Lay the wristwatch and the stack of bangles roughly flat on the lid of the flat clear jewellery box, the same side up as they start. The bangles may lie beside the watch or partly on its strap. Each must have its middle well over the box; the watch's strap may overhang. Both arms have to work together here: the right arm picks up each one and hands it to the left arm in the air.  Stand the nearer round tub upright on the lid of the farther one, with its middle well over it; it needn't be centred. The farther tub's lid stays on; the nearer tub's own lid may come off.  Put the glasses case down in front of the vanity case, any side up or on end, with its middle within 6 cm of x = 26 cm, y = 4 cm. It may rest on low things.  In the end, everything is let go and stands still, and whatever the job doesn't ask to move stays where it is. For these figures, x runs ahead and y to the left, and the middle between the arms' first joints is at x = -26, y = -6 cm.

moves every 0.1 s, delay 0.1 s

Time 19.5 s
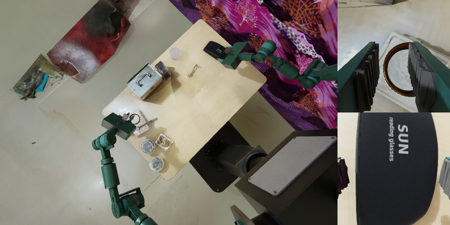C583 R585775379467582546559480578080e674721317 L446765279529581550586501450024e452696178

R504502505497500503500 L529492448486492505540
R504503504495500504500 L536499445484492506540
R503504503493500505500 L535501446484492507534
R501504502493500505500 L536502446484491507523
R500503501494500505500 L536500447484491506511
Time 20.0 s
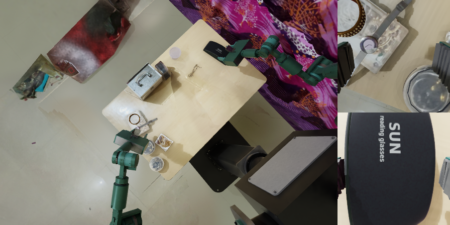C583 R586776381461583539560491579080e678720321 L462761252515594531593497464073e451697160

R499504499495500504500 L537500447484492506500
R499504498496500503500 L537500448484492506500
R499505498497500502500 L532504446485492506500
R500506499 L527508445487493505500e522517490
R500503500500500500460 L513514451492496503500e516510472
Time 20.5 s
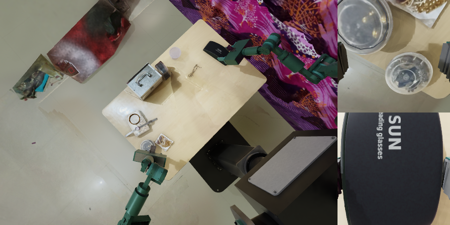C583 R585779380457584533560500580080e680719323 L480763224501600504598500481079e457702156

R500501500500500500460 L502518458
R500500500500500500460 L497514471
R500500500500500500460 L497509482
R500500500500500500460 L498504493
L499501497
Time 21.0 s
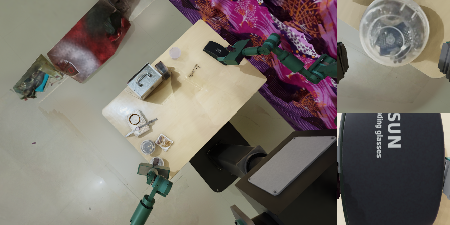C583 R586779380457584533560500580079e680719323 L482769208499600500599500483079e460703143

hold
hold
R499492498 L499506497
R499485495 L499512495
R493478479 L499518493
R488474463500499500490 L498522492
